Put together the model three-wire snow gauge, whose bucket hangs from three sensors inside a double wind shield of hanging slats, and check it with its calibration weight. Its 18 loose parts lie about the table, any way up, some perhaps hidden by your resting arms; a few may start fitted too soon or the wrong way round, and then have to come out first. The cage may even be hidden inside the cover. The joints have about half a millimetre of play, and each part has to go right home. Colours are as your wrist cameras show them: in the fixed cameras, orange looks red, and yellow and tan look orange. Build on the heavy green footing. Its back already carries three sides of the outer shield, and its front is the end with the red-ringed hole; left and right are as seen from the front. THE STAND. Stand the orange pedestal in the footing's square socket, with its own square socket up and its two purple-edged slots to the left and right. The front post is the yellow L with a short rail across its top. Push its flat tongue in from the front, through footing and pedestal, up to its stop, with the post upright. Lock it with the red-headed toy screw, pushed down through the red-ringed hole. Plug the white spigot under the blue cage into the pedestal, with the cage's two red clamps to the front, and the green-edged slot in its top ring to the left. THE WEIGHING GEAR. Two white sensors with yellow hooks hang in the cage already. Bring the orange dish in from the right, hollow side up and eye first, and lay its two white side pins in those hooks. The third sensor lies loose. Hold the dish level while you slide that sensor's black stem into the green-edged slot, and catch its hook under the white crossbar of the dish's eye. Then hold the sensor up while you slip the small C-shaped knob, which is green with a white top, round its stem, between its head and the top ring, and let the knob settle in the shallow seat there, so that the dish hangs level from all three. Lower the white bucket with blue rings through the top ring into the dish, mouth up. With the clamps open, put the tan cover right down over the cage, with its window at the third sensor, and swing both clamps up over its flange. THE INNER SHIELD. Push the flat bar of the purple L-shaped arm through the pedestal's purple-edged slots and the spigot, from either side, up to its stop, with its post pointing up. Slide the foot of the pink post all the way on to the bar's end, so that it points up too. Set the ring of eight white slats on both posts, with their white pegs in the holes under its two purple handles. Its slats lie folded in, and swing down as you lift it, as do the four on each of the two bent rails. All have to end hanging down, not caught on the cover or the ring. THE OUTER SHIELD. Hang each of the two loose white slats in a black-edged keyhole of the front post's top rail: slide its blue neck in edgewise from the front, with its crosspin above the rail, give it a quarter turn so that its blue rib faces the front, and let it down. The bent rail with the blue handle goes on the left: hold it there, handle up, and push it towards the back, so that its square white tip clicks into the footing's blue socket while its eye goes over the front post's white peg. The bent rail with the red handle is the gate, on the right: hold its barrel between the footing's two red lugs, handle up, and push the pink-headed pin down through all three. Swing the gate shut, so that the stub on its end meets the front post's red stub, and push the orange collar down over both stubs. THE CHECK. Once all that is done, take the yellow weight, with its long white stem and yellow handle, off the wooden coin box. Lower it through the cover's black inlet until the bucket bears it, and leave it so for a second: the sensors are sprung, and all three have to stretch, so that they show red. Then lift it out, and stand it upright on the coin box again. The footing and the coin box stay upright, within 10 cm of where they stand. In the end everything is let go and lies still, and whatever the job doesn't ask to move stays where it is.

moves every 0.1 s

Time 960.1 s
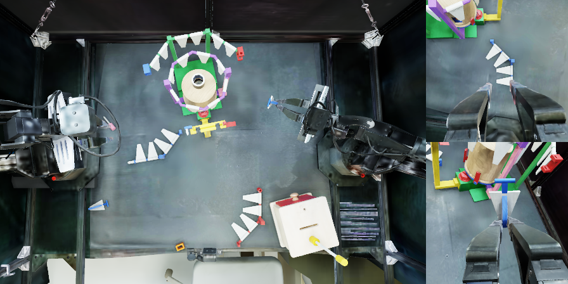C584 R544670296420543541524460588005 L441643271553584510521499402021

R496496484496492504496
R497497485498492503496
R498499485497493502496
R499501485496493501496
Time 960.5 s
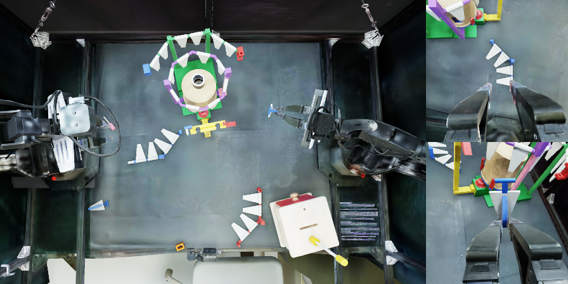C584 R543670289414541530516466593005 L441643271553584510521499402021

R499502484496493500496
R500503485495493500496
R499502484495493500496
R499502489496495500496
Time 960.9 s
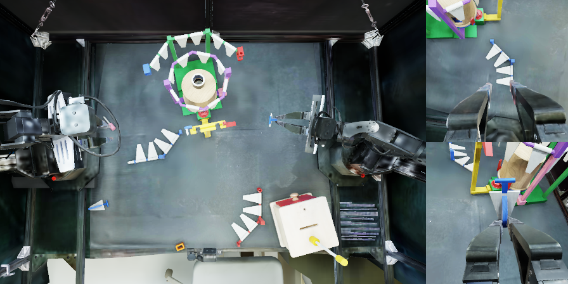C584 R543671283412543520508471595005 L441643271553584510521499402021

R497502489496495500496
R496503488495494500496
R495504486494493499496
R495504486493493499496
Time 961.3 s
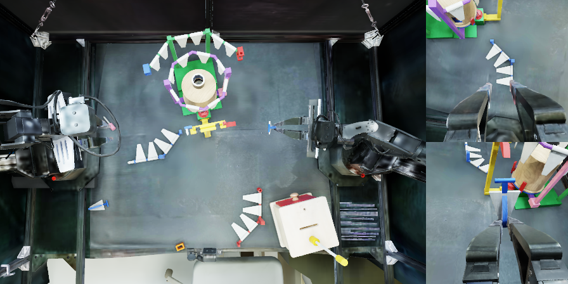C584 R542672278411544510500476597005 L441643271553584510521499402021

R494503487494494499496
R491501489494495500496
R488499489494494501496
R485497487494492502496
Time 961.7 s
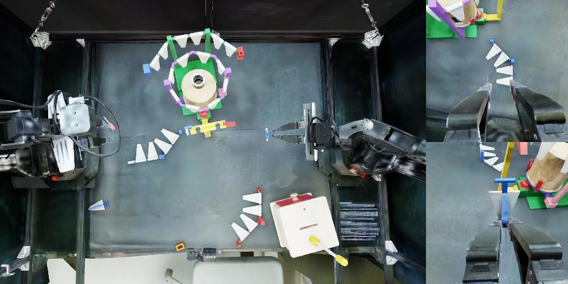C584 R541674274411546502494483598005 L441643271553584510521499402021

R484495488494492503496
R484494488494493502496
R482493491495494503496
R480492493496494505496
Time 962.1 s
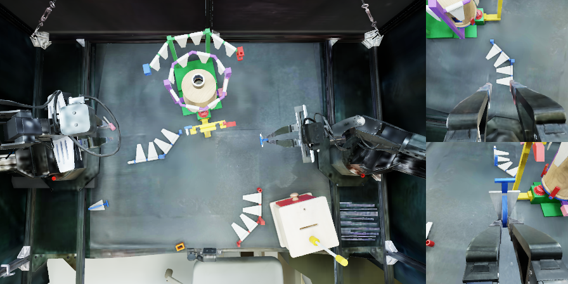C584 R537675269411545491485491598005 L441643271553584510521499402021

R479491494496494506496
R478491494495495506496
R478491493495495505496
R478491493495495505496
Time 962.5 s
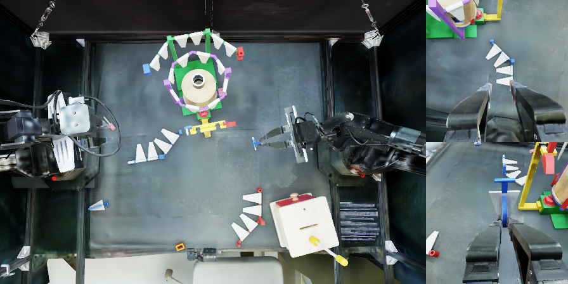C584 R532674267410540483480496598005 L441643271553584510521499402021

R484491496497496504496
R484492498498497505496
R481492500498498507496
R478492501497499507496
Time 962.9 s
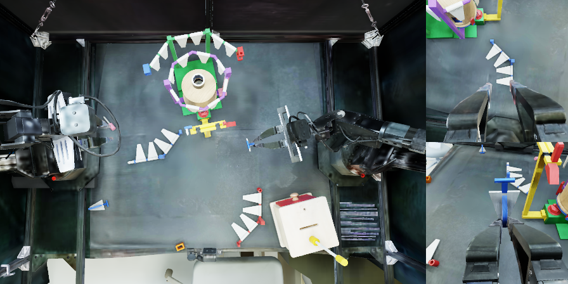C584 R527674266409536479477498597005 L441643271553584510521499402021

R478492501497499507496
R478492501497498507496
R478491500497498508496
R478492500497498508496
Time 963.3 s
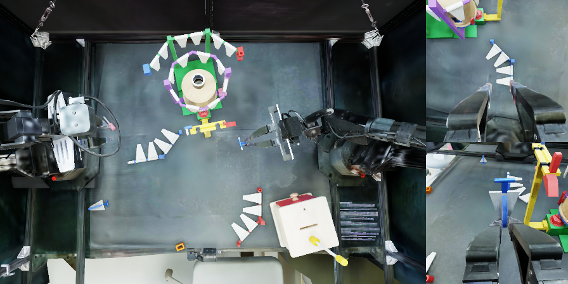C584 R522674267408530477476500597005 L441643271553584510521499402021

R481493500498499507496
R483494501499500506496
R484494503500501506496
R485495504500501505496
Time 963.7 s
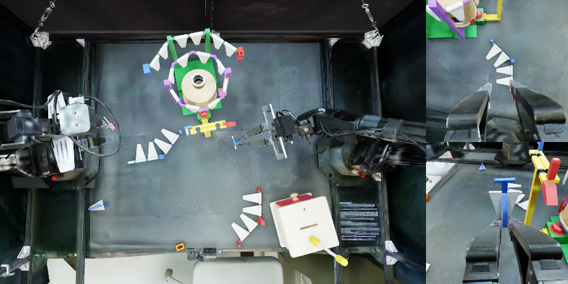C584 R517674268406525477477501597005 L441643271553584510521499402021

R485495504500501505496
R486494504500501505496
R487495502501500505496
R488494502501500505496
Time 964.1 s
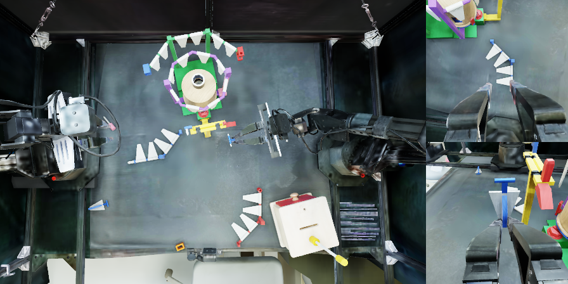C584 R514675269405522479478501598005 L441643271553584510521499402021

R489494501500500505496
R490494501500500505496
R490494501501500504496
R490493501501500504496
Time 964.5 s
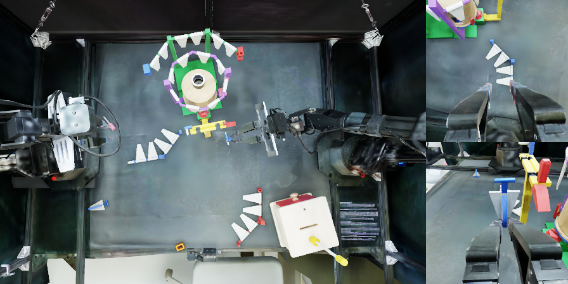C584 R512676270404520480479501598005 L441643271553584510521499402021

R491494500501500504496
R491494500501500504496
R491493500501500504496
R491493501501500504496
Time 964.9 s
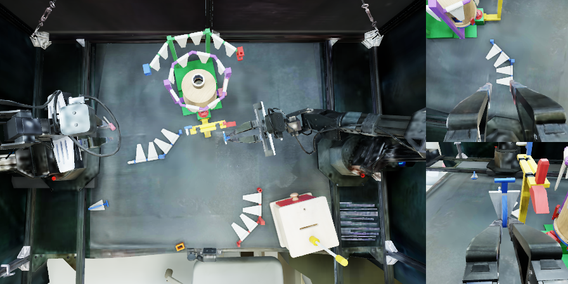C584 R510676271404518481481500598005 L441643271553584510521499402021

R491493501501500504496
R491494501501500504496
R491494500501500504496
R491493500501500504496
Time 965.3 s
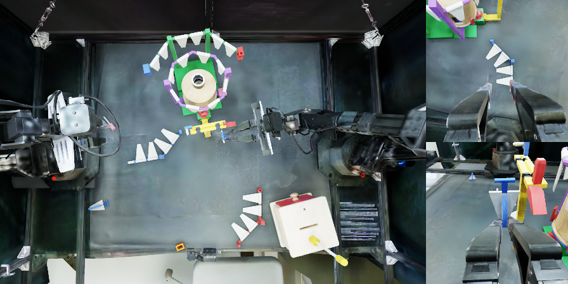C584 R509677272403517482481500598005 L441643271553584510521499402021

R491493500501500504496
R493493500500499503496
R494493499500499503496
R495492499501499503496
